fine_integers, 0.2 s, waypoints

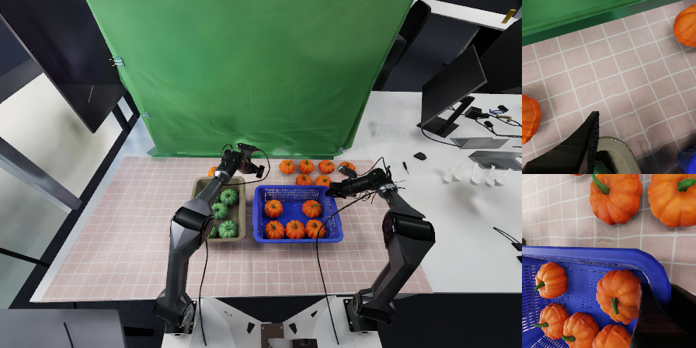R 427 -272 92, 25 51 -82, 1 -85 -53, 18. L 521 82 138, 48 -22 -85, -35 -94 5, 97. Camera -68 57 852, 62 -3 -78, -1 -100 3
42727,-27197,9191,-25652,811,-3264,1843,52055,8246,13844,28520,-4982,7910,9701

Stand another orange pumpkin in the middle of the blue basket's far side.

42735,-27197,9191,-25633,828,-3288,1316,52987,11440,13099,28862,-4499,7439,9784
